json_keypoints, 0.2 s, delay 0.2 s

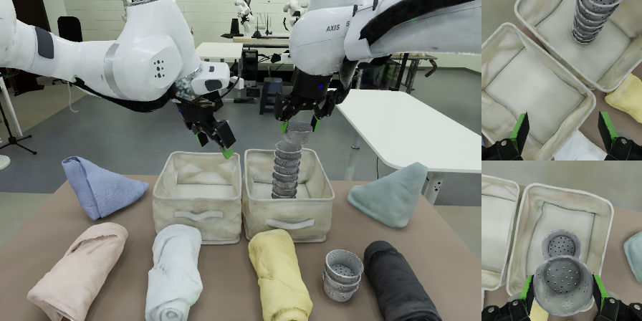R 593 -148 278, 33 9 -94, 25 -97 0, 74. L 537 48 241, 29 -30 -91, -71 -71 0, 86. Camera -103 -22 562, 88 2 -48, 3 -100 2
{"right": {"points": [553.6, -158.8, 390.6, 581.7, -102.6, 277.9, 605.2, -194.1, 277.8]}, "left": {"points": [501.6, 83.2, 349.9, 499.0, 10.0, 240.9, 574.3, 85.2, 240.6]}}

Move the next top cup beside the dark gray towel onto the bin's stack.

{"right": {"points": [580.9, -150.7, 379.5, 614.2, -114.3, 266.9, 627.6, -166.3, 266.8]}, "left": {"points": [501.8, 82.9, 350.0, 498.8, 9.7, 240.9, 574.6, 85.2, 240.6]}}
